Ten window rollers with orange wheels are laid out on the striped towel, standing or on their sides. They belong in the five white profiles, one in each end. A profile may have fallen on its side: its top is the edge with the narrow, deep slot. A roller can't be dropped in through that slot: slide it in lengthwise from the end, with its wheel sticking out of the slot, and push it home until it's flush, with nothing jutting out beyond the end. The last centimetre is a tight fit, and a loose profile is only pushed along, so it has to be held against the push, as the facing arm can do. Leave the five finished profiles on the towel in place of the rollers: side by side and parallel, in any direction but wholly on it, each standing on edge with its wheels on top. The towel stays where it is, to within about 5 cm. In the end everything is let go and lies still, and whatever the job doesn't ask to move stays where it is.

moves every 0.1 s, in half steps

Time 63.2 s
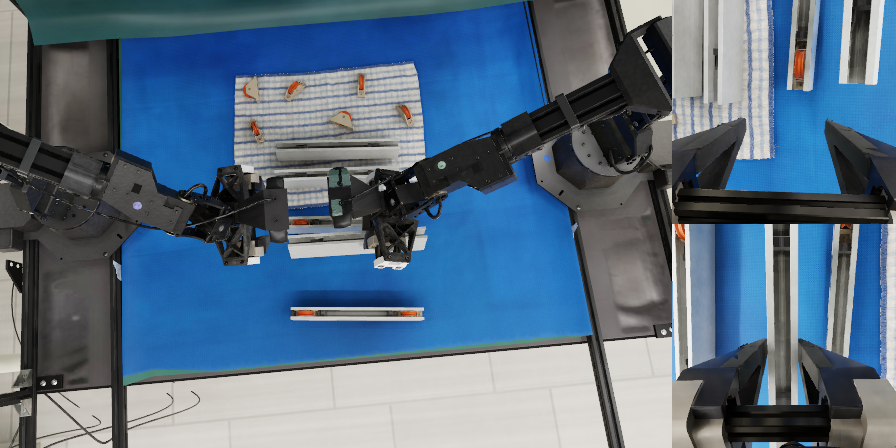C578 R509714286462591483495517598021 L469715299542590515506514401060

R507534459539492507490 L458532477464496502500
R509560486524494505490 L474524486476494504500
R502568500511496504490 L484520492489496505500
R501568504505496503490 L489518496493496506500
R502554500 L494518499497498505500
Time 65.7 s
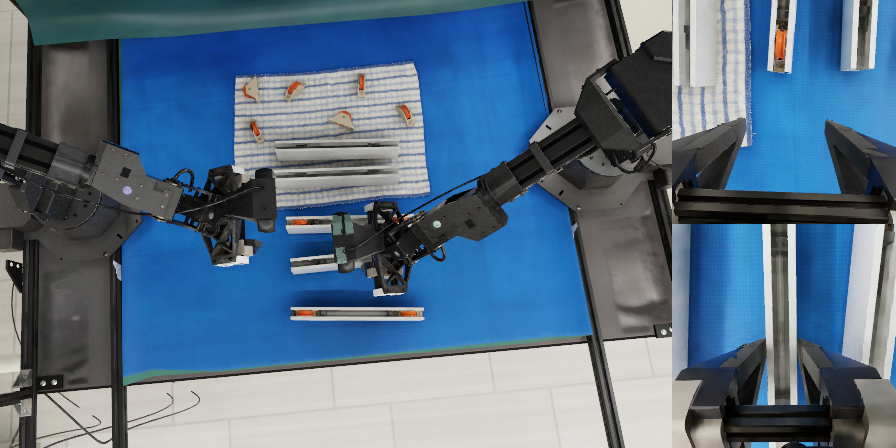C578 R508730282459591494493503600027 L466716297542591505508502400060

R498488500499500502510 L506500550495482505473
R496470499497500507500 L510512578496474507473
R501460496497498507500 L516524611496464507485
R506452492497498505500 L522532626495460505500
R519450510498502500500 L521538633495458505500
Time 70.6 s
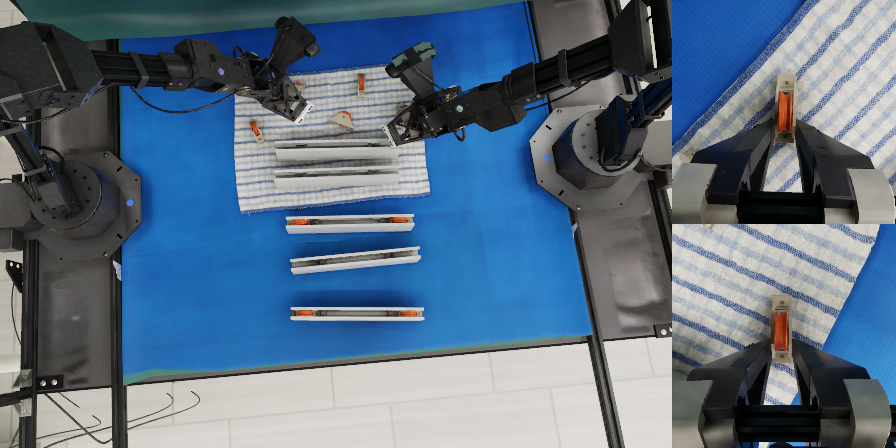C578 R532737354477591536587503549013 L475738367529591530572500431013

R501504496498500500487 L497508495499500502488
R503504495500500498487 L497506497499500502488
R503504495500500498487 L497506497499500502488
R503504495 L497506495
R503504495 L495506495
R503504495 L497496497500500500490
R503504495 L498486499
R502490491498498500490 L500476492
R500474490500498502490 L501464487501502498490
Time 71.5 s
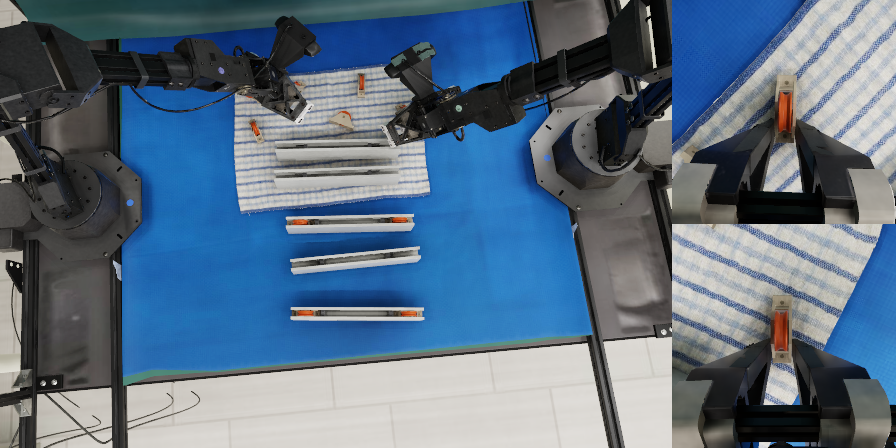C578 R532737354478591535587503549013 L475738367528591530573501431013

R502450483500494502490 L493446471500506500490
R502428475499490502490 L485434454499510502490
R501410463497484503490 L483420436499514504490
R504400456496480501490 L483414428497516503490
R508408439496472499490 L486426413497520503490
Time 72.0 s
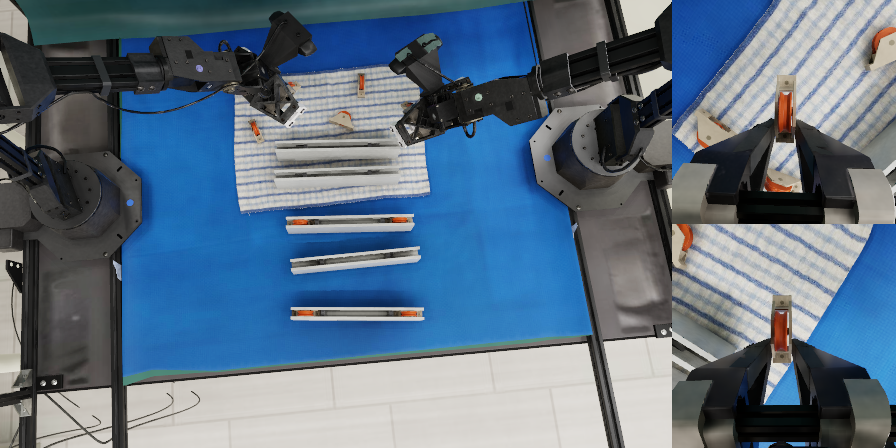C578 R533722347476592531582502558013 L473722358529592527567501426013

R512420427496468499490 L483442401497522503490
R523458406495456497490 L483470383499526502490
R534490389495446495490 L481492369499532502490
R537512376495438497490 L481510357499534502490
R535518370496436499490 L476516356499534502490
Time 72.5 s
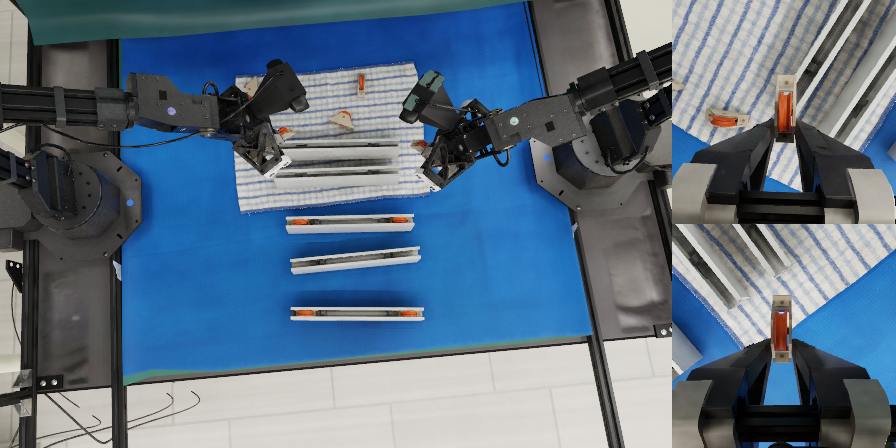C578 R538717325470594518555502584013 L471717332533592519550500413013

R533524369498434500490 L476518356500536500490
R535530369500432500490 L477518358500536500490
R534530375500434502490 L475526360500536502490
R531530380501438504490 L473532360501536504490
R527528403501448506490 L473530369502534501490
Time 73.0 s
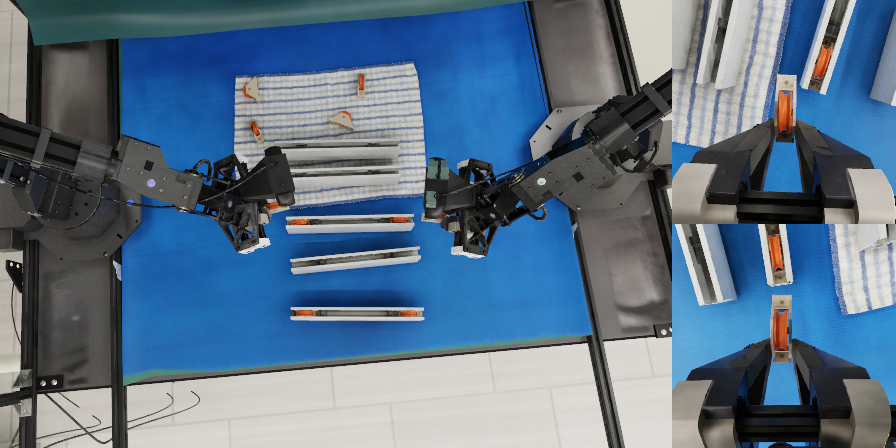C578 R543721296462593500509503599013 L468721301538592510525500403013

R524528420503456505490 L475532376502532501490
R523528449505470503490 L486524396504526499490
R523526468504480501490 L494518413501522498490
R506510482500492502490 L497514437501516498490
R488494491497500505490 L497512453501512498490
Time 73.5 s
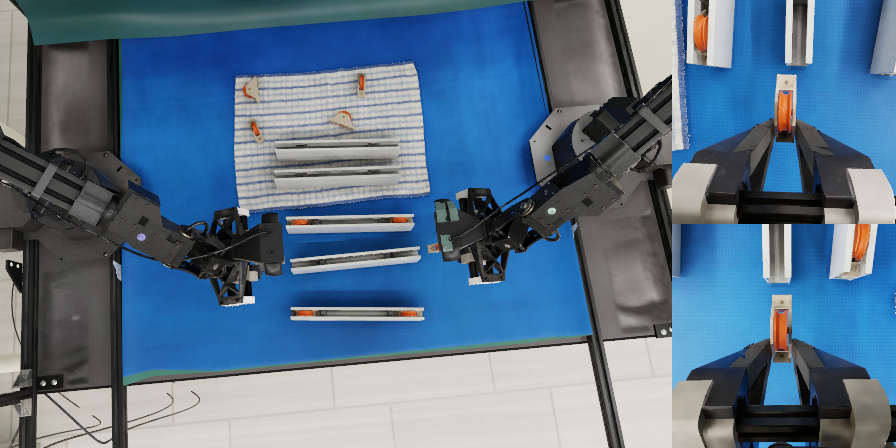C578 R546725286460592495492502600013 L467725281541591504508500400013

R486492495 L498508482502504500490
R490492494 L500506502500498500490
R493496497 L502504508
R496496499 L501504506
R496496499 L499504504
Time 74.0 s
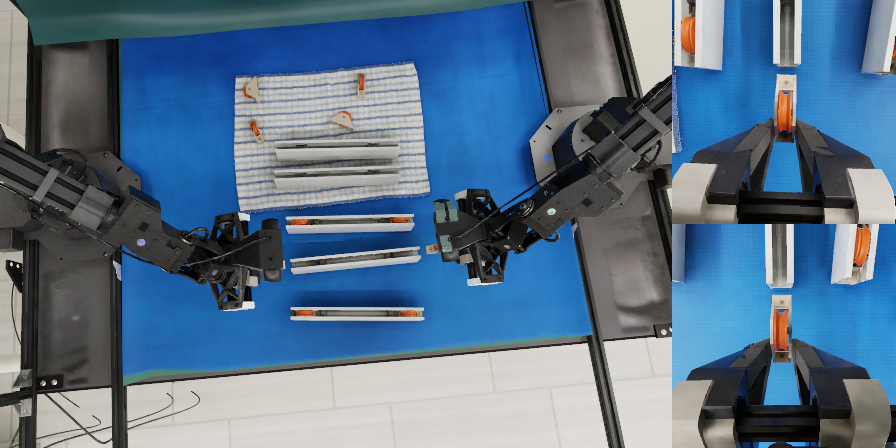C578 R545724286459591495492502600013 L467725280542591503507500400013

R496496499 L497504503
R496496499 L497504503
R496496499 L497504503
R496496499 L497504503
R495496497 L497504503
R498498499 L497504503
L499504502
L499504502
L499504502
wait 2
R508510506501500498490 L491512504503500503490
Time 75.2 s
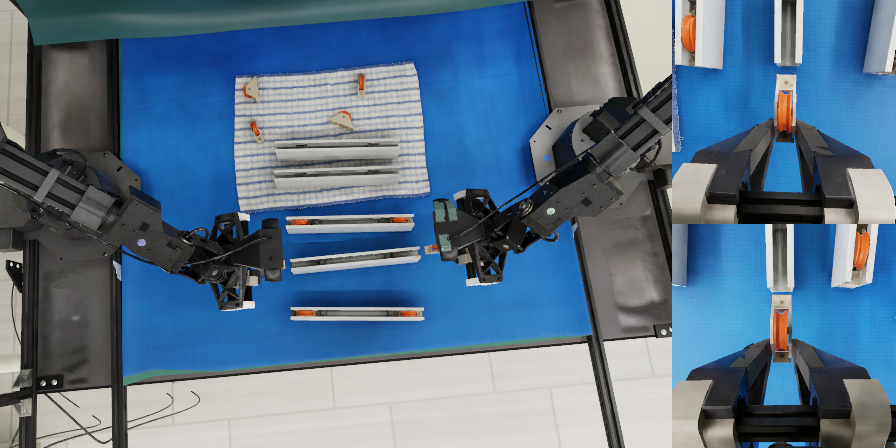C578 R544724286459591494492503600013 L467725280541591504508500400013

R513520511503498495490 L485522508503500505490
R513528511 L487528507
R511536510 L493530504
R508536506501500496490 L508522498500500498490
R504536507 L519516495499500496490
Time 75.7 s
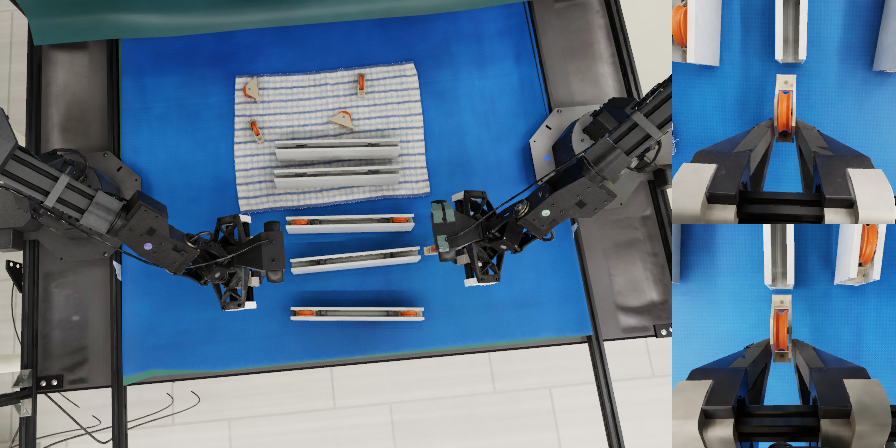C578 R544728286459591493492504600013 L467730280540591504508501400013

R494524501500500498490 L520512497
R487514497500498500490 L518508498
R489510496 L516502498
R491506496 L510502500
R496504499 L508498498
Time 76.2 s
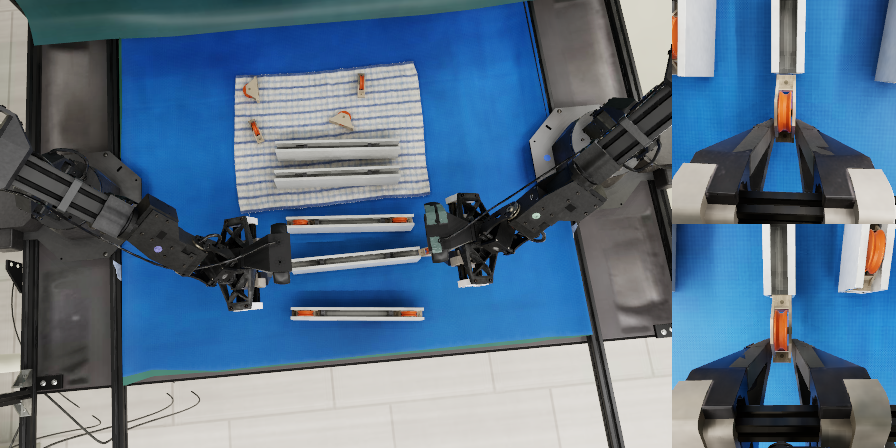C578 R542730285459591493492504600013 L469732280541591504508501400013

L508496498
L505496497
L505496497
L505496497
L503496497
L503496497
L503496497
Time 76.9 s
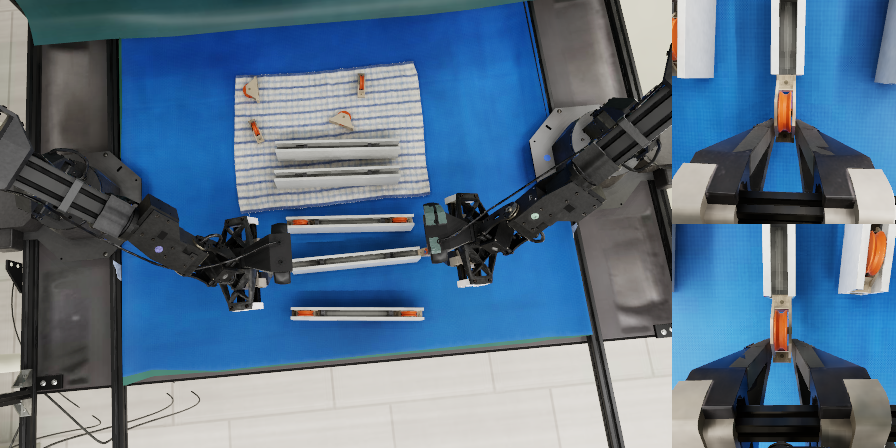C578 R542730285459591493492504600013 L469732280541591504508501400013

L503496497
L503496497
L504496499
L503498497
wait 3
R498502499 L504498499
R496502499 L504500501
R489502498 L509504502
R485504497 L513506503
R479504499 L519506504
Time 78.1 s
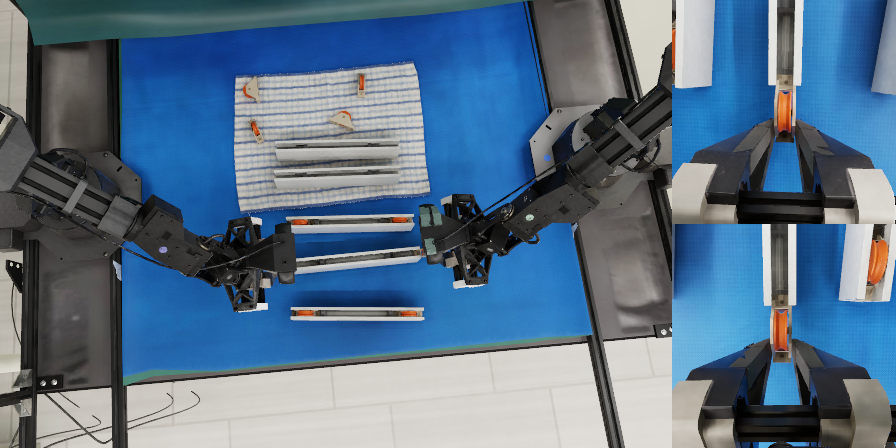C578 R540731285460591493492504600013 L471732280541591504509501400013

R477504497 L524504505
R475504498 L524504507
R474500496 L524502507502498501490
R479500497 L520500508
R485500497 L514500507
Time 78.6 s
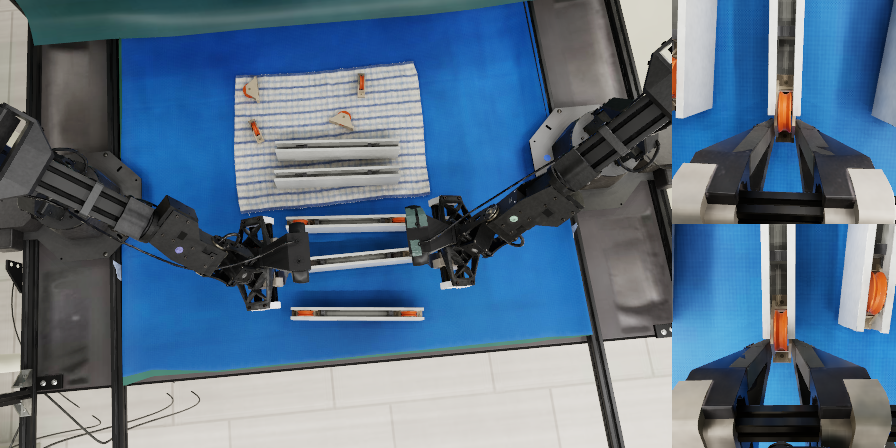C578 R535732285460591493492504600013 L476733281541591505509501400013

R491498496 L509500502
R495498497 L504500501500502500490
hold
hold
hold
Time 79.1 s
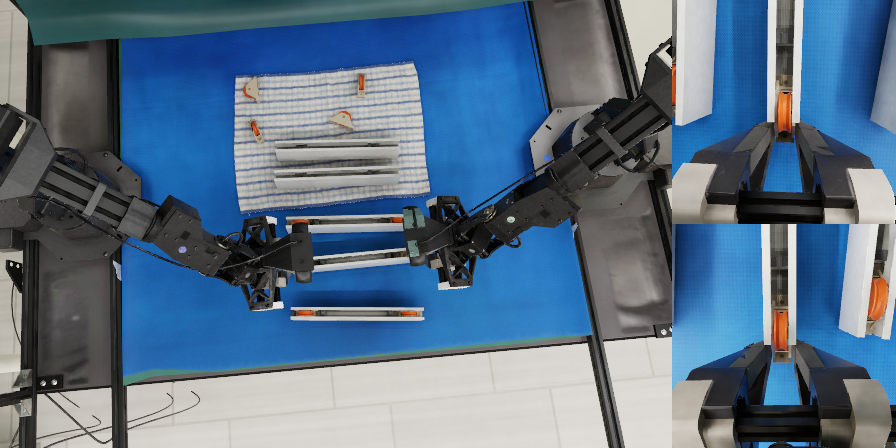C578 R535732285460591493492504600013 L477733281541591505509501400013

hold
R500500500498500500514 L500498502500500500514
R500500500498500500508 L500500500500500500509
R500498500500500500505 L500500500500500500506
hold
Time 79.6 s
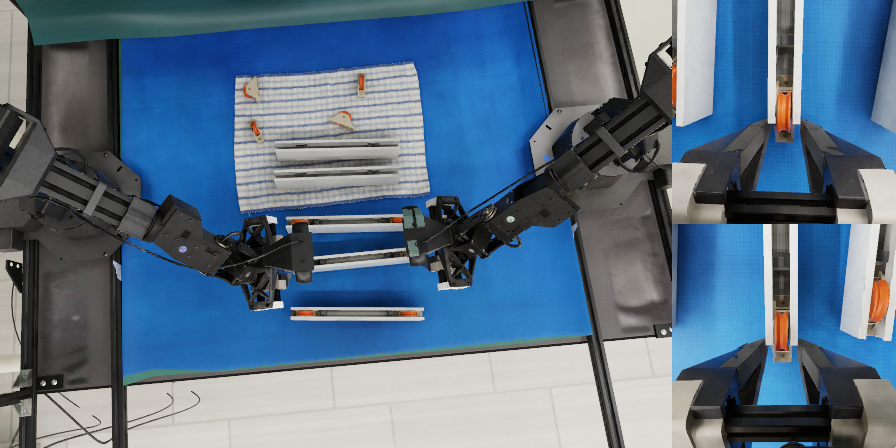C578 R535732284459591493492504600021 L477733281541591505509501400022

hold
hold
R509498502500498502500 L492498500
R515496501 L483494498500502498500
R527496502499498504500 L470496497499502496500
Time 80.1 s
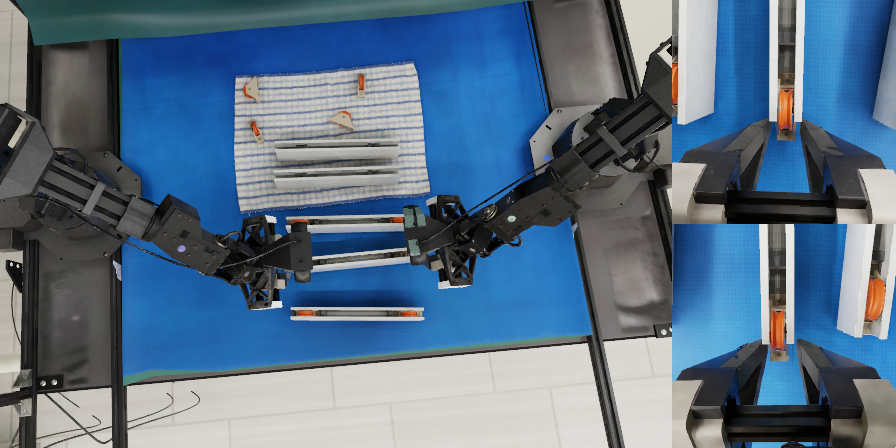C578 R535732285459591493492504600021 L476733281541591505509501400022

R538498503500500508500 L462496495499500494500
R539500501500498508500 L461500493500500492500
R537502500502496508500 L463502492501502494500
R527512502503496503484 L472514494501504498484
R521520503504496499484 L479524497503504503484
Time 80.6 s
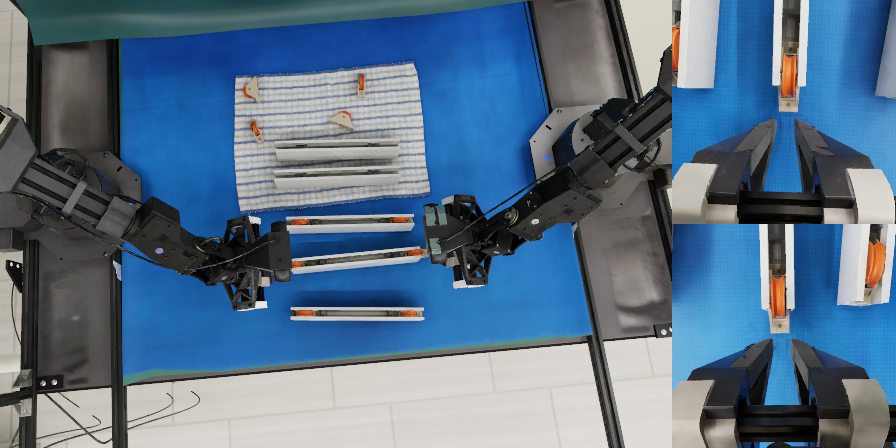C578 R540732285454589494492503600007 L471733281546589505510500400008

R502514500502498500494 L500516498502502501494
R487508499500500500500 L514508499500500500500
R479504497 L523502503
R472500496 L526502504500498500500
R475502498 L526504506
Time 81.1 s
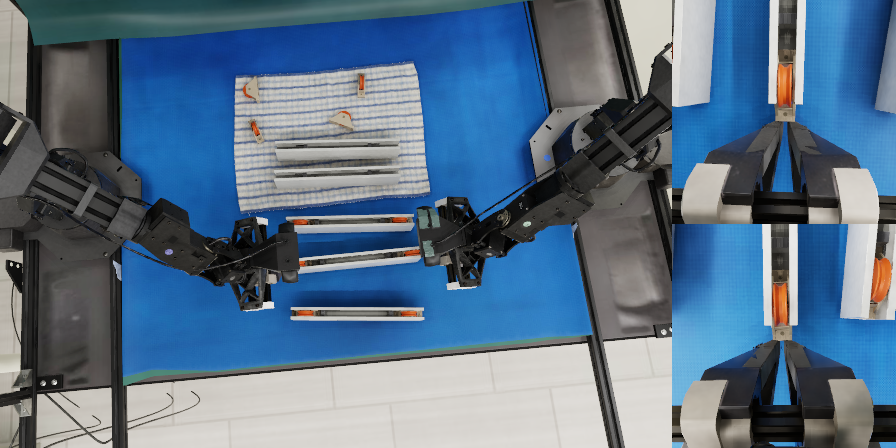C578 R537733285454589493492503600002 L475735281546589504509500400002

R474500496 L526502504
R475502498 L524502505
R471498499 L528500506
R476496502 L525498509
R482496500 L518496506
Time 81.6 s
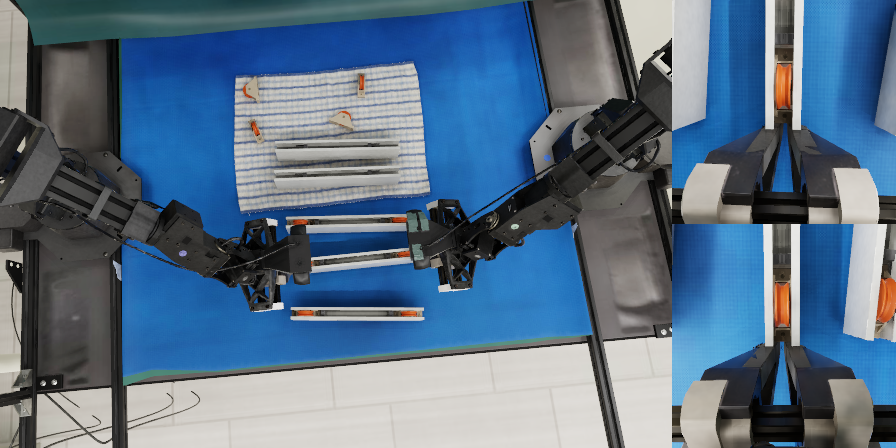C578 R534734284455589494491503600002 L478736281544590505508501400002

R488492501 L512490505
R495488503 L505486503499500496500
R507488504 L494486501
R520490508500500502500 L482486500
R533490509 L471486499
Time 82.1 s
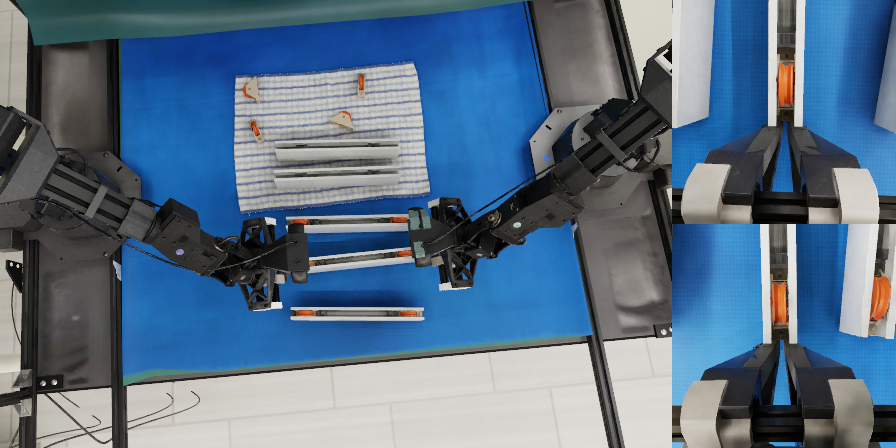C578 R535733285455589494492503600002 L477735281545589505509501400002

R543496508 L460494495500502498500
R523500501 L478500495
R499504494498500500500 L501504498500500500500
R493502497 L506504501
R495502497 L504504499
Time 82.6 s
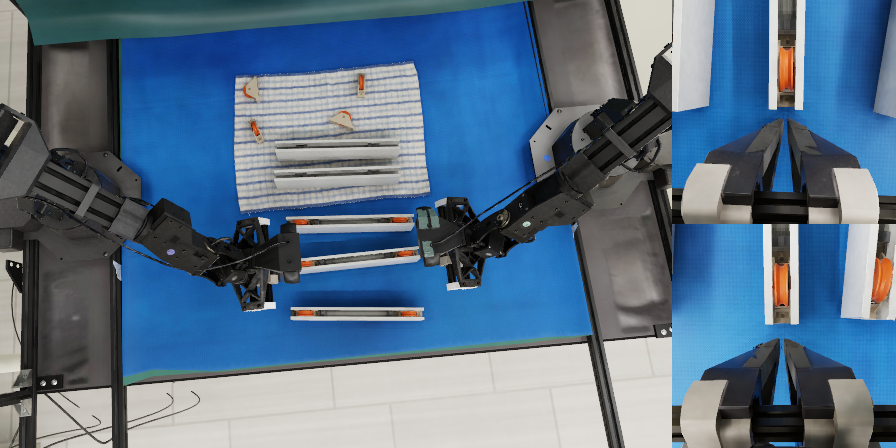C578 R538733285454589493492503600002 L475735281546589504509500400002

hold
hold
hold
R498482500 L493492514500502502500
R498460500499502502500 L485482530503504503500
R494436510499506502500 L480460546503512505500
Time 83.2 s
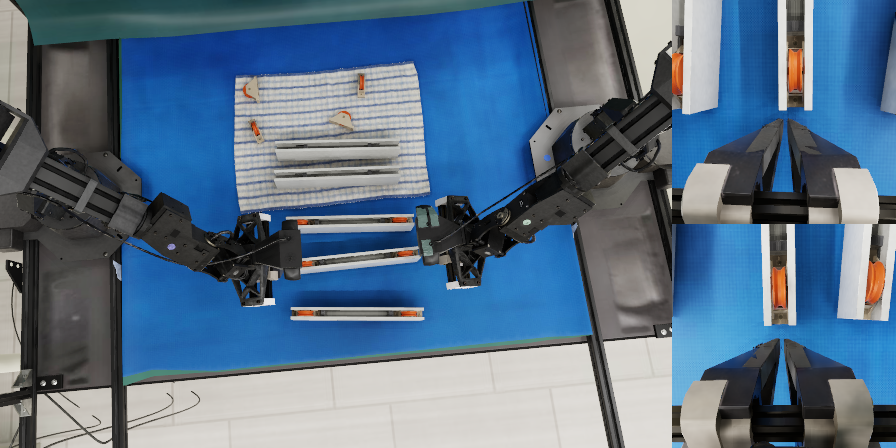C578 R537730285455589494492503600002 L475733283545589504505502400002

R492422520496512501500 L475448553502518508500
R480434554492530494530 L473448562500524508500
R470452583491546490530 L469454569498528511500
R463480613492562485518 L465472580498534511530
R460498628493568481500 L465486586496538511530
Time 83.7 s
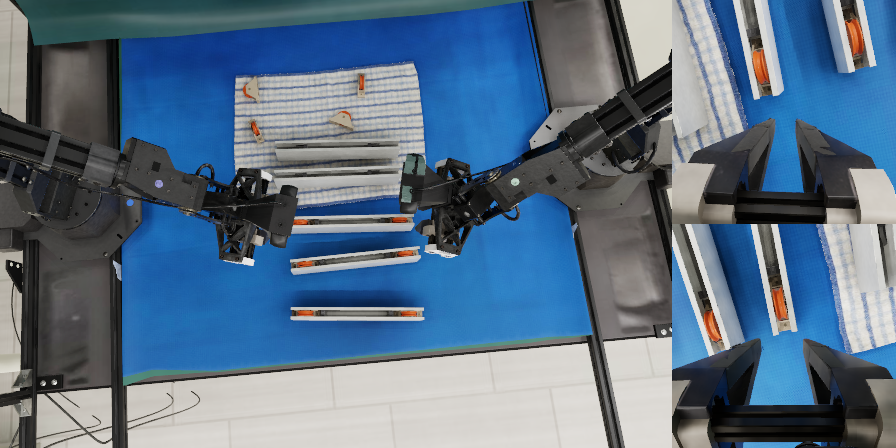C578 R531721302461592504523506597031 L470723299538592496477505403022

R457500631494572485500 L471496593496540509518
R457502631497572486500 L477498596494542508500
R457500631500572490500 L475500596493544506500
R455500632502572491500 L477496596493544504500
R455498632505574495500 L475498596490546502500
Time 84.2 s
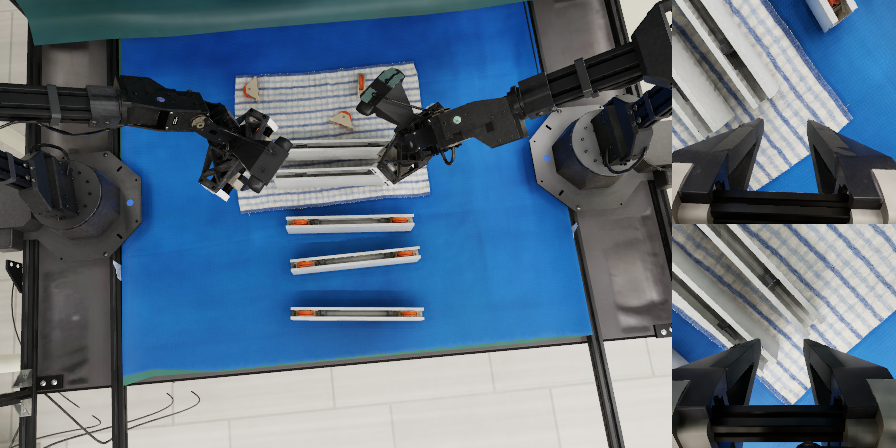C578 R522721333476595521573503568031 L465723322528594482441502419032

R455498634508574498500 L475500594490546502500
R455496634511572502500 L475500596490546500500
R454496634513570503500 L475500594489546498500
R459502621513562503500 L477508584489540498500
R465508605514554505500 L480518571489536498500
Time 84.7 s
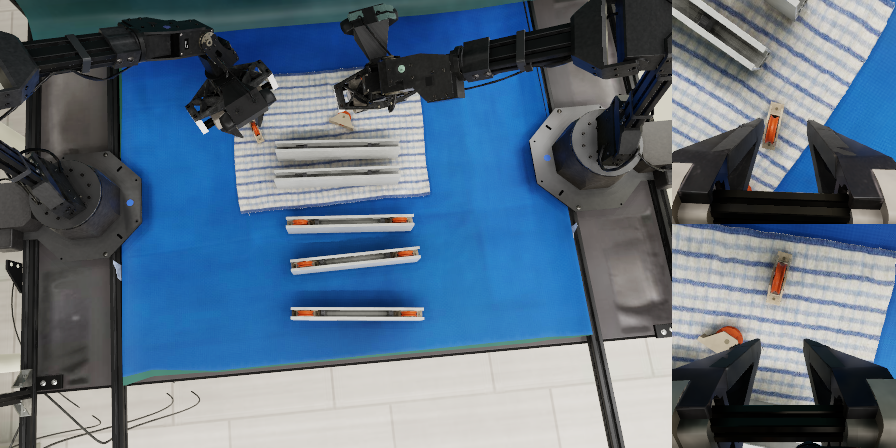C578 R512722362491593537598502520031 L459724344519593468416499446032

R475524568509534504500 L488530552493528496500
R481532540507518504500 L491538539493520497500
R503540514504506499500 L494532528495512497500
R519540502501500494500 L494524520496506499500
R510518500500500498500 L501512504498504499500
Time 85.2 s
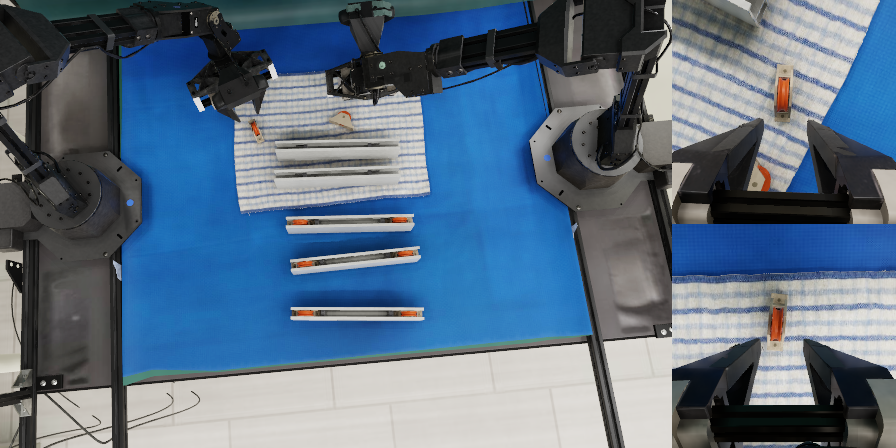C578 R511730369495591540600502508031 L457731352516592464410498457032

R493496504501500504500 L506504490498506499500
R489488505 L507500486498506499500
R493488504 L507498486
R497490503 L505498486
R498492500 L505498486
R498492500 L505498486
R499492502 L505498486
R498492500 L505498486
R499492502 L504498489
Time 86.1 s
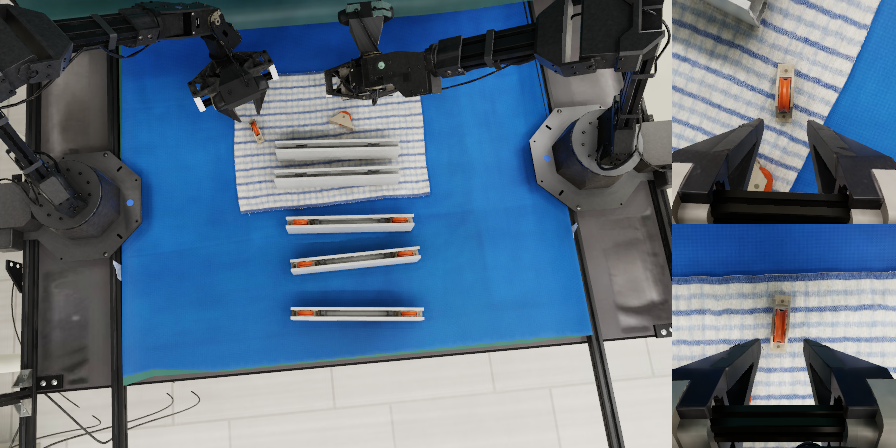C578 R510730369494591540600503508031 L457731352516592463409499458032

R499492502 L504498489
R498492500 L503498493
R498492500 L501498494
R498492500 L501498496
R498492500 L501498496
R498492500 L501500494
R499492502 L501500496
R498492500 L501500494
R498492500 L501498496
R500494500 L501498496
R500494502 L501500496
R498492500 L501500496
R499498496502504500500 L495508489496500501500
R498502492502508500500 L492518481495500503500
R496516491500512500500 L492530483495502503500
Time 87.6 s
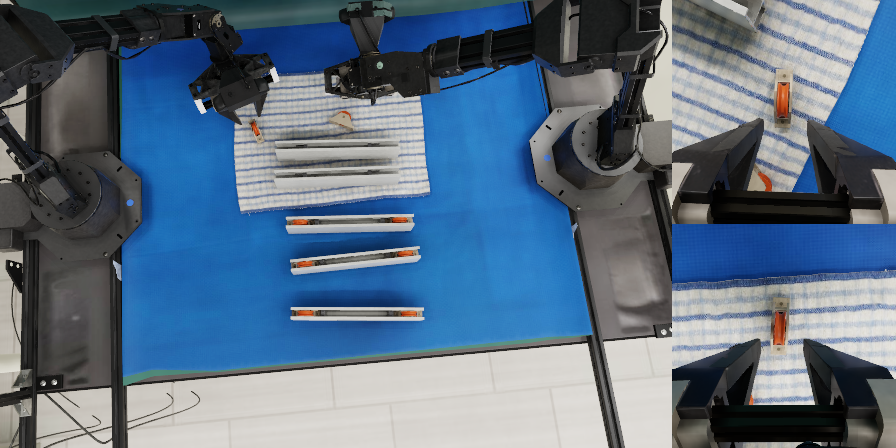C578 R510730370496591541600503503031 L457732351515591462409498459032

R496528491500512500500 L494538485
R504538489499508496500 L497540488
R509542488 L497538488
R511536485501498496500 L493532487
R513528485501498496500 L490526484497500503500
